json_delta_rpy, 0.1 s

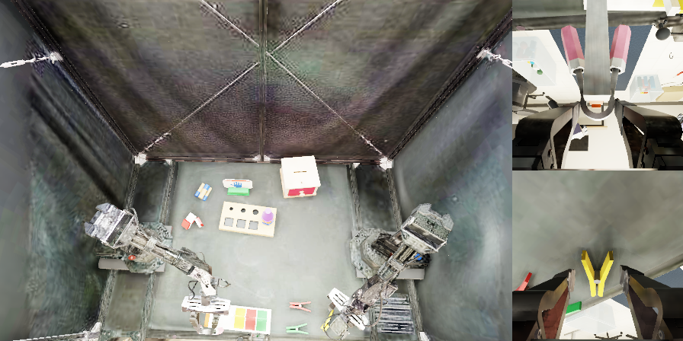R -230 -290 36, -27 25 -93, -70 -72 0, 48. L -287 173 154, -72 3 -69, -5 -100 0, 38. Camera -231 -4 1239, 44 2 -90, 3 -100 -1

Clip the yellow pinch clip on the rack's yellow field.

{"right": {"grip": 0.92}, "left": {"position": {"x": 1.4, "y": 1.5, "z": -0.3}, "rotation": {"roll": -0.7, "pitch": 0.3, "yaw": 0.2}, "grip": 0.00}}
